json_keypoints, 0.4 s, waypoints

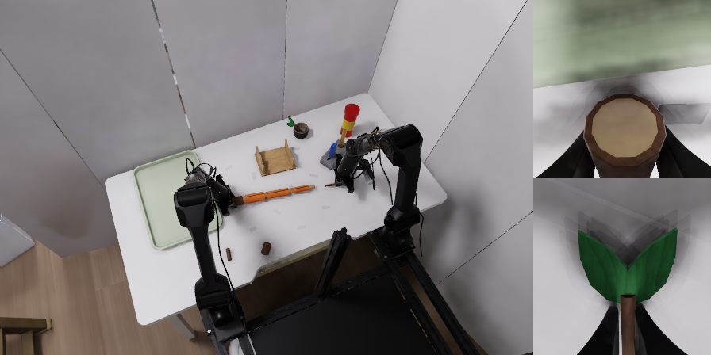R 278 -266 16, 2 13 -99, -98 19 0, 8. L 356 140 19, -9 -45 -89, 99 -17 -1, 34. Camera -333 279 1292, 49 -20 -85, -38 -92 -1
{"right": {"points": [275.2, -281.5, 134.5, 291.6, -268.5, 15.5, 264.4, -263.2, 15.6]}, "left": {"points": [365.8, 194.3, 125.2, 382.1, 135.4, 18.4, 329.0, 144.5, 18.8]}}

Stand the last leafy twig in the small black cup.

{"right": {"points": [298.2, -273.2, 207.0, 315.7, -271.3, 87.7, 293.1, -269.2, 86.6]}, "left": {"points": [364.9, 192.1, 125.2, 374.3, 134.3, 18.3, 332.4, 142.3, 18.8]}}
